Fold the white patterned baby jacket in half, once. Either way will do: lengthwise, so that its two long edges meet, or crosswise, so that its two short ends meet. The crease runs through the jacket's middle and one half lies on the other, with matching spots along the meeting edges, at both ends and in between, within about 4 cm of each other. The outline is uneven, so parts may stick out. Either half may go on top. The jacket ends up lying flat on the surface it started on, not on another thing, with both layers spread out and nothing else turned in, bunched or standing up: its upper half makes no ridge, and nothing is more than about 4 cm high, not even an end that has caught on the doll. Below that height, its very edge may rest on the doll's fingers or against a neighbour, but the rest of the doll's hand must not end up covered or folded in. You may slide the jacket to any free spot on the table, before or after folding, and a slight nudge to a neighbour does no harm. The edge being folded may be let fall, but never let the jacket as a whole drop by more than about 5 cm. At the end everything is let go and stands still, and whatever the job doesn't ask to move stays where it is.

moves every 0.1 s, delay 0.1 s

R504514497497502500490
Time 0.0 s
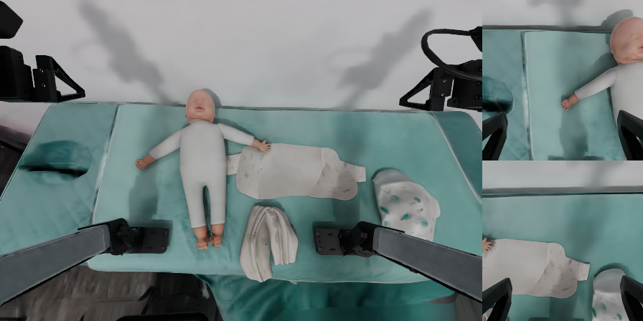C569 R592571309498589545600502500098 L409569310500588547600500500098

R508529494494503501490
R511537492492504500495
R513535489493505500490
R513533489494505499490
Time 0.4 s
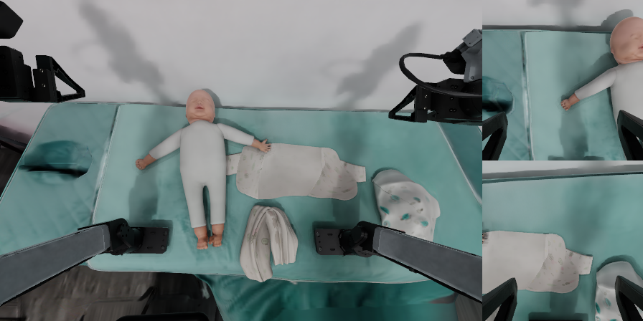C569 R593582307497594535600505497086 L409569310500588547600500500098

R513532489495505499495
R514533489495504498490
R515533489494504498490
R515533489493504498495
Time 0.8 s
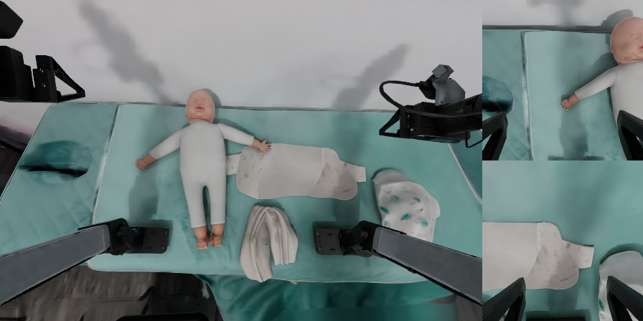C569 R597596303497596526599506491072 L409569310500588547600500500098

R515534490493505498490
R516537490492505498490
R516540490491505498495
R516541490491505499490
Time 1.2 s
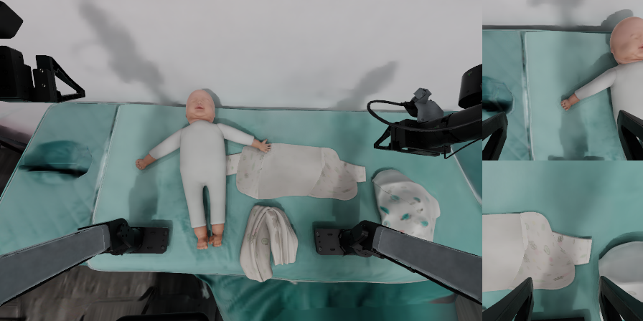C569 R601610299498599517599505485060 L409569310500588547600500500098

R516541490491505499490
R515537490491504499495
R511526492493503498500
R510521494494502498490
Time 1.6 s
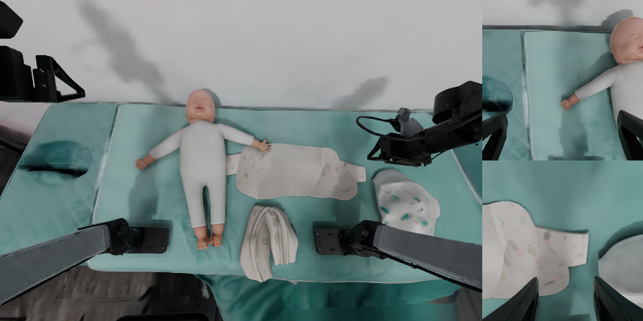C569 R604623296497600507598504480050 L409569310500588547600500500098

R511518496496502498490
R511519495495503498500
R509517495496502499500
R508514496497502499500
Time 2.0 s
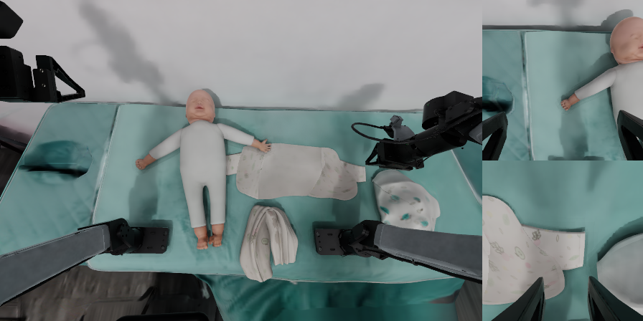C569 R605628295497600503598503478040 L409569310500588547600500500098

R508511497497501498500
R507510497497501498500
R507509498498501498500
R507510497498501499500
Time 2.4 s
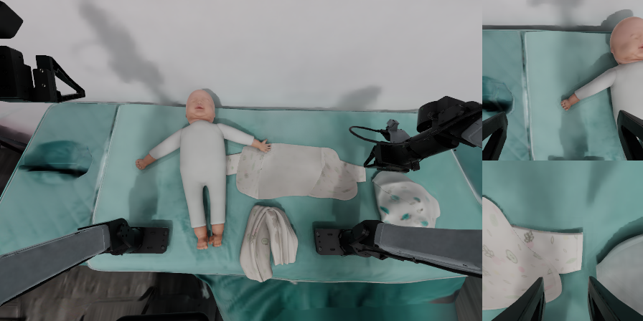C569 R607632294497600500597503477040 L409569310500588547600500500098

R507509497498501499500
R506507498
R505504499
R504502499
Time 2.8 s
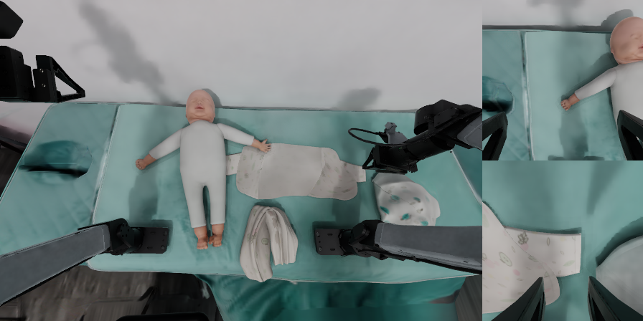C569 R607634294497600498597503476040 L409569310500588547600500500098

R504501499
R504501499
R504501500
R503501500
hold
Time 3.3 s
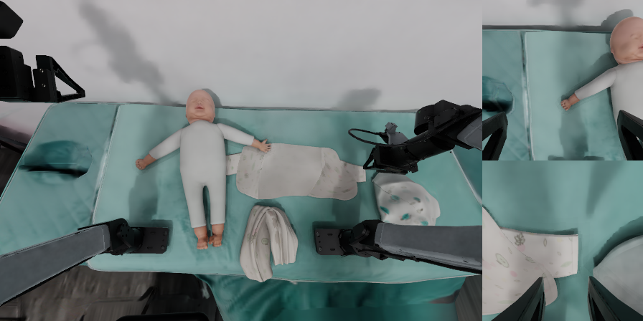C569 R608634293498600498597502476040 L409569310500588547600500500098

hold
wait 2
R501510501
R502519501500501500500
R501523499
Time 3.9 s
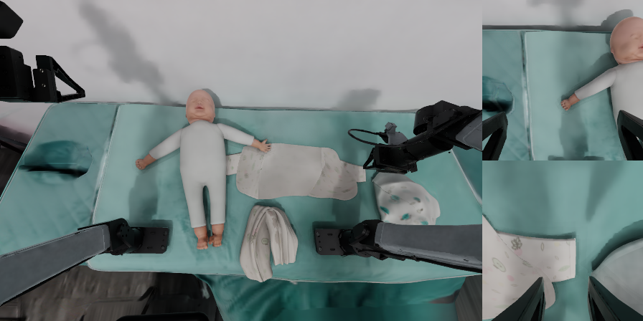C569 R609637294499600499597501476040 L409569310500588547600500500098

R499517497
R500512499
R500511499
R500511499
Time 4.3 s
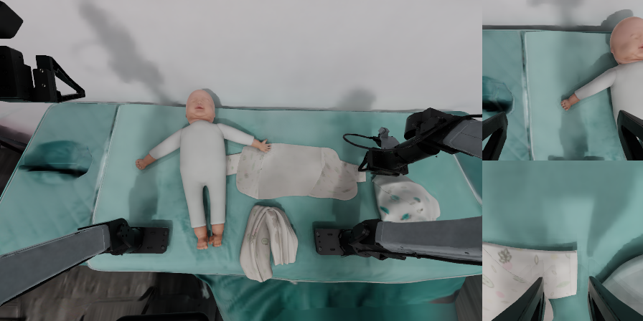C569 R609642294499600498597501475040 L409569310500588547600500500098

R499510498
R500507499
R500506499
R500507500
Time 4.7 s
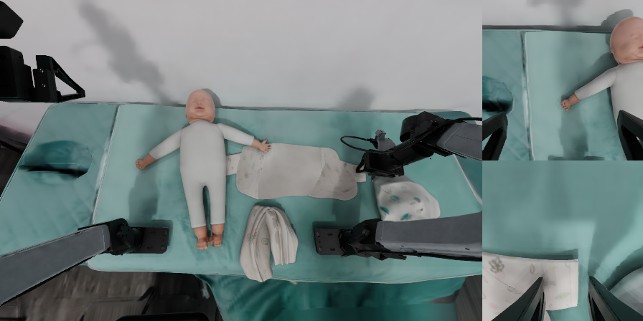C569 R609646294498600498597501475040 L409569310500588547600500500098

R499508499
R499506499499501500460
R499504498499501500460
R497504497499500501485
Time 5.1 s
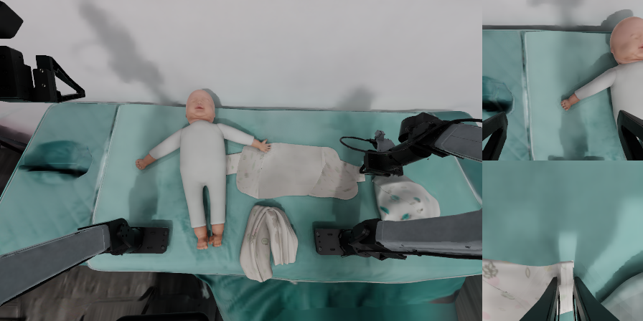C569 R611647294501600499597499475012 L409569310500588547600500500098

R494504498499500502492
R494504498499500502492
R494504498499500502492
R495504497
R496504497
R496504497
R496504497
R496503497
R496504497
R495504497
R495504497
R496503497
R496504497
R496504497
R495504497
R495504497
R497482498502500502492
R499461498506499501492
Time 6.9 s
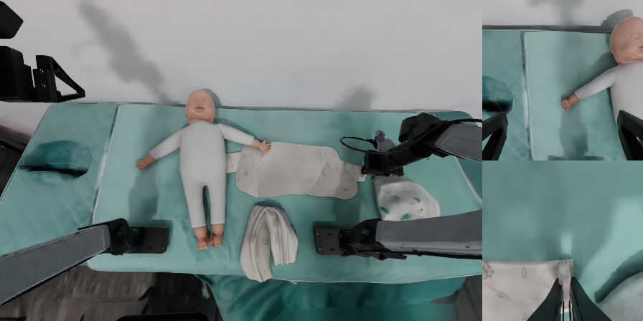C569 R611647294501600498597499475009 L409569310500588547600500500098

R503441503511497500492
R513427515517496497492
R520422521518494496492
R522423519517493497492
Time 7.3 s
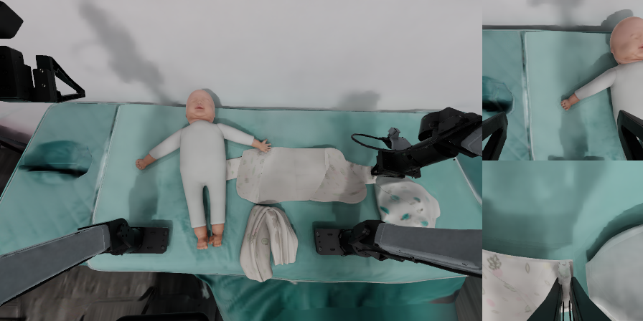C569 R611633290498600500597502476009 L409569310500588547600500500098

R524425517516492497492
R525426515515490497492
R527426514514489496492
R529428513513488496492
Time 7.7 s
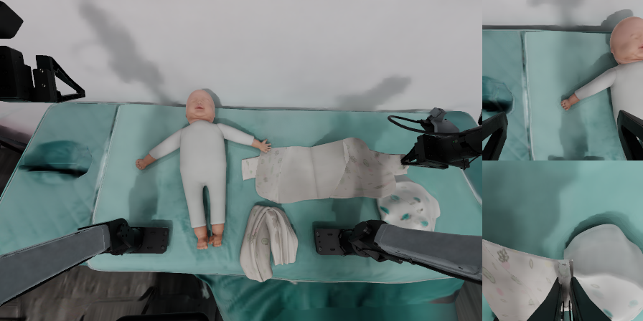C569 R620609293499599510598503481009 L409569310500588547600500500098

R520451512510491497492
R510473510507493498492
R500486507505495500492
R500487506505497500492
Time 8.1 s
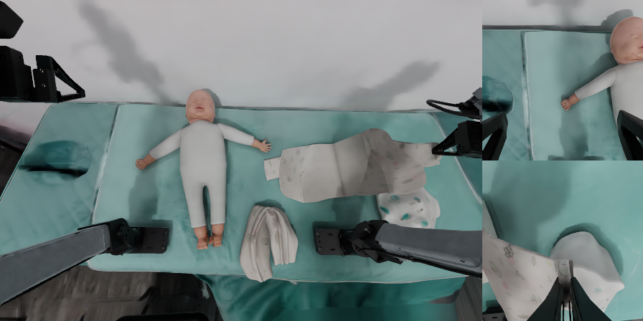C569 R625600294500599515599502487009 L409569310500588547600500500098

R500486506505498499492
R500486506505498499492
R500489504504499499492
R499493502
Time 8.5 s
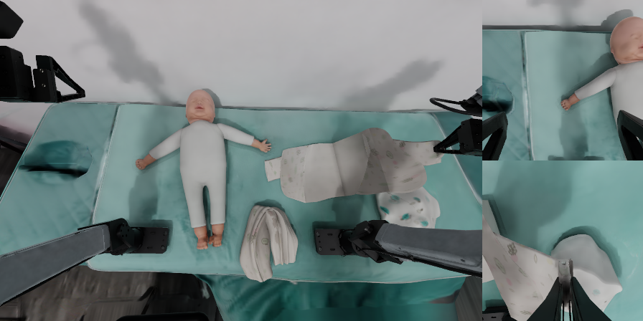C569 R625598296500598518599502489009 L409569310500588547600500500098

R499495501
R500496500
R500497500
R500498500
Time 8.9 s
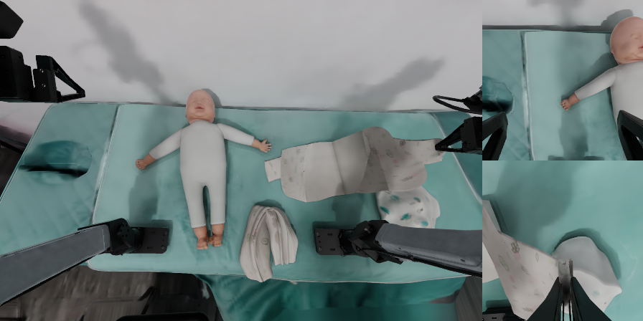C569 R625598296499598518599502490009 L409569310500588547600500500098

R500498500
R500498499
R500498499
R500498500
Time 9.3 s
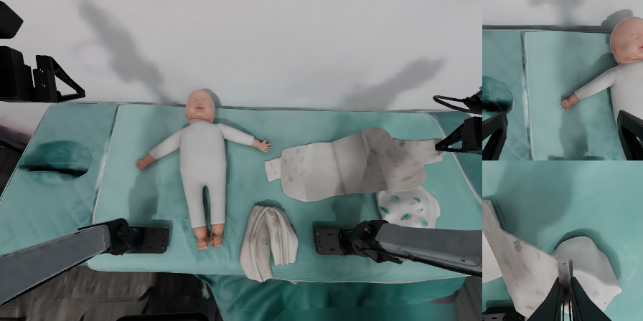C569 R625598296500598519599502490009 L409569310500588547600500500098

hold
hold
hold
hold
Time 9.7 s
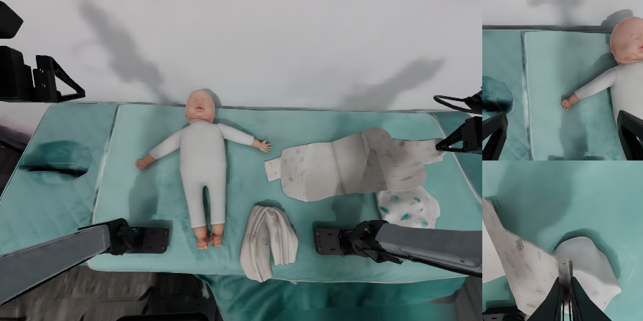C569 R625597296500598519599502490009 L409569310500588547600500500098

hold
hold
hold
hold
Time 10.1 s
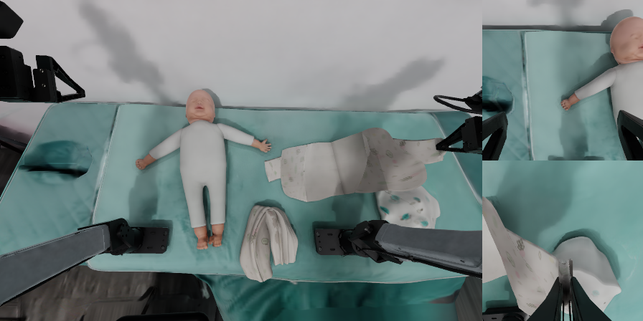C569 R625597296500598519599502490009 L409569310500588547600500500098

hold
R486494499500498499492
R473487499501496497492
R463482499501495496492
R473489499500497497492
R473497498498499497492
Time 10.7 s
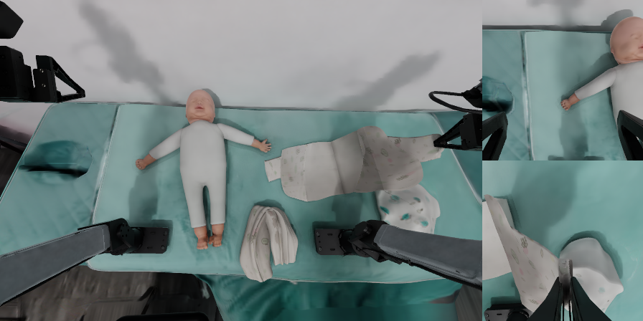C569 R615591296502597523600499496009 L409569310500588547600500500098

R469501498497499496492
R460501496497497496492
R473505493496500497492
R474509493494501497492
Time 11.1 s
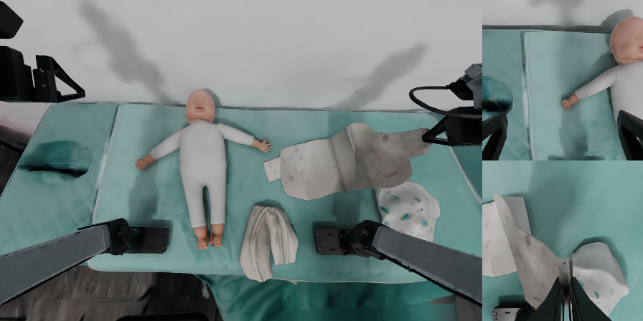C569 R605587297504596526600495502009 L409569310500588547600500500098

R470513493493500496492
R461513493493499496492
R475512492495502496492
R477512493495503495492
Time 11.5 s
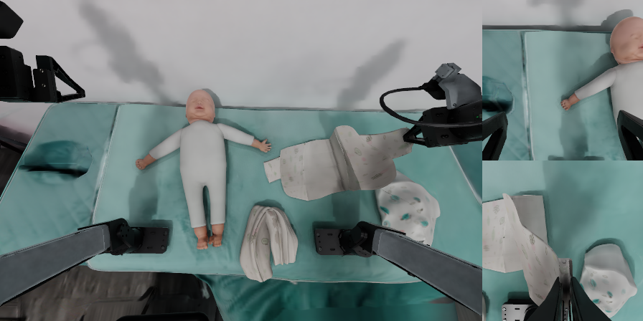C569 R593587297505597525599493508009 L409569310500588547600500500098

R473512494494501494492
R465512494494499493492
R478512495495502494492
R479512496495503493492
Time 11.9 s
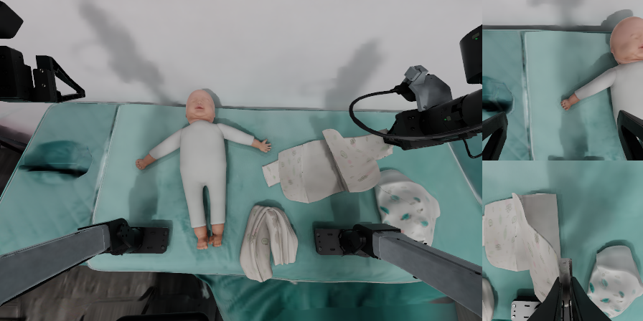C569 R581587296507597524598490514009 L409569310500588547600500500098

R474513496495502492492
R465514497495500492492
R479513501496503493492
R480515502496504492492
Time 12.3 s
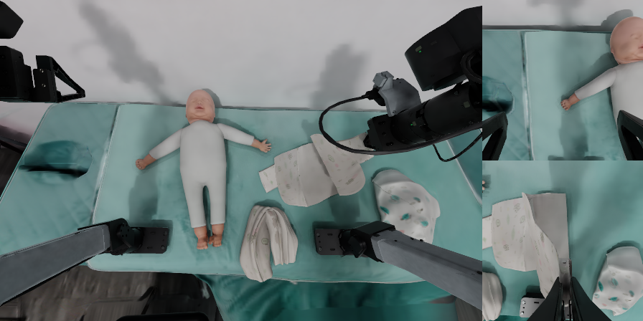C569 R570589294509597522597486519009 L409569310500588547600500500098

R475517502497502491492
R466520502497500491492
R478515503498502492492
R480518504499502492492
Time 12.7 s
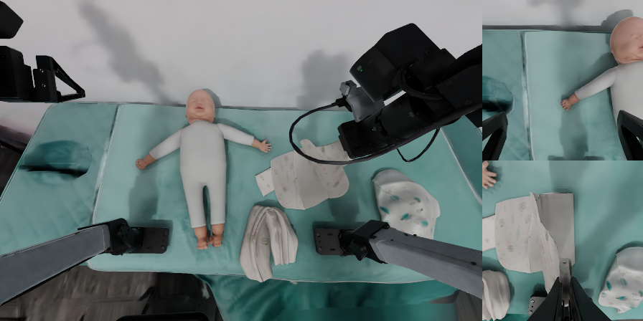C569 R560593293514597518596482523009 L409569310500588547600500500098

R476522505500501492492
R469528505499499491492
R480524504498501492492
R483527502498501491492
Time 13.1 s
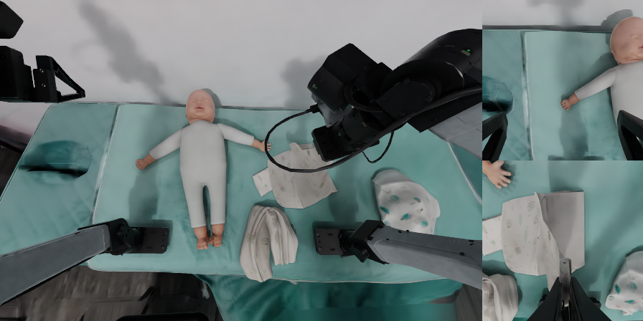C569 R551598294517597517594479526009 L409569310500588547600500500098

R480530501499501491492
R474538500498500490492
R484532499498501490492
R488535498498501490492
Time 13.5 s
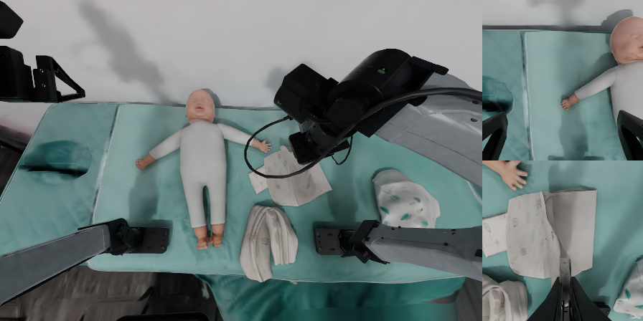C569 R542604294519597516593477528009 L409569310500588547600500500098

R486538498499501490492
R482546497498500488492
R491538496498501489492
R494539496499501489492
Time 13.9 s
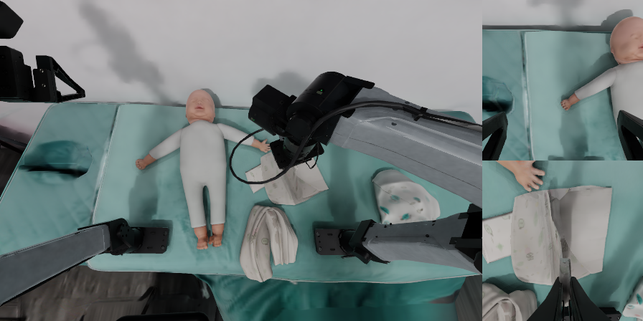C569 R534614294524596515592473529009 L409569310500588547600500500098

R492543496499501490492
R488555495497501488492
R493554496496502489492
R497562498495503488492
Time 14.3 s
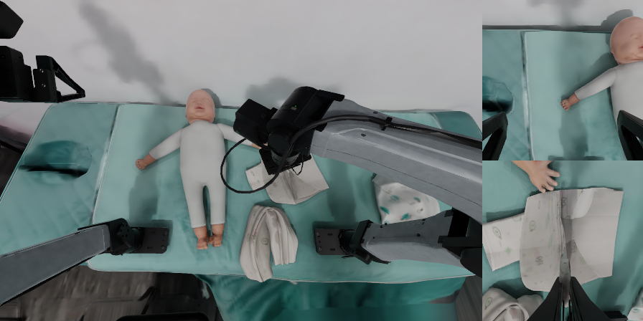C569 R528615293523596518591473530009 L409569310500588547600500500098

R507568499494503484492
R511553495495502485492
R506533498499501491492
R506528497500501492492
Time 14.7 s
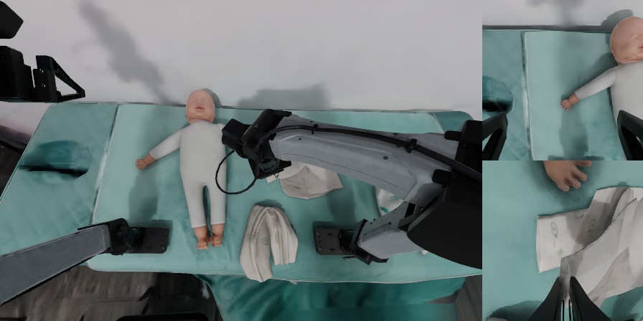C569 R525632293530595512590468529009 L409569310500588547600500500098

R507529496500501491492
R508528495499500491492
R509526494499500491492
R510525494499499491492
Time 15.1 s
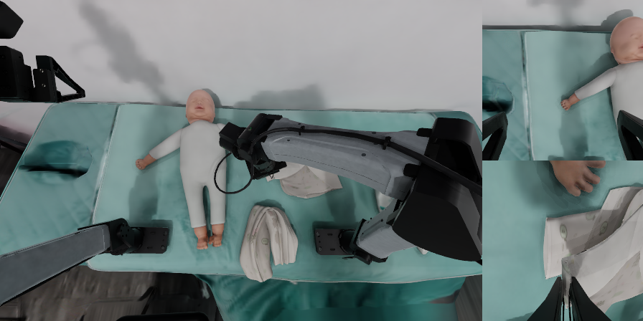C569 R524636294531594512590467528009 L409569310500588547600500500098

R510525494499499491492
R510525494499499491492
R510524494499499491492
R511521494500499491492
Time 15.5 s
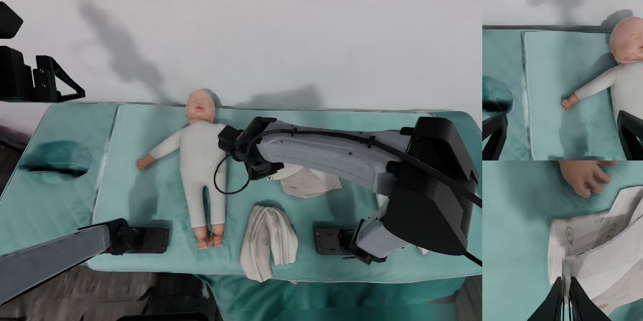C569 R523638294532594511590466529008 L409569310500588547600500500098

R511518494500499492492
R511516494500499492492
R511516494500499492492
R511516494500499492492
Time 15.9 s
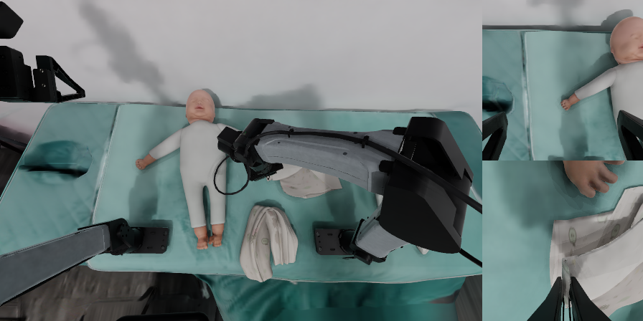C569 R523639294532594511590466529008 L409569310500588547600500500098

R512516494500499492492
R510512496500500493492
R507506499501500496492
R503502501
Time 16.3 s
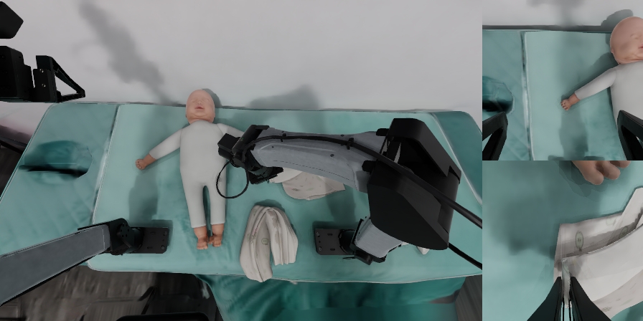C569 R525643292538592511587461529008 L409569310500588547600500500098

hold
hold
R499499500500500500514
R498499499500500500513
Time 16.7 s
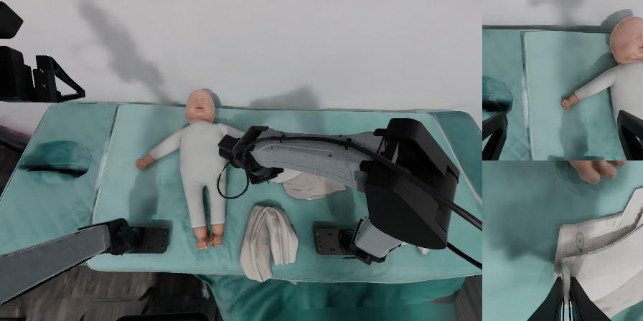C569 R526643292539592512587460529010 L409569310500588547600500500098

R497491499499500500526
R495483500499500500517
R496464503501501504516
R495448508503502508509
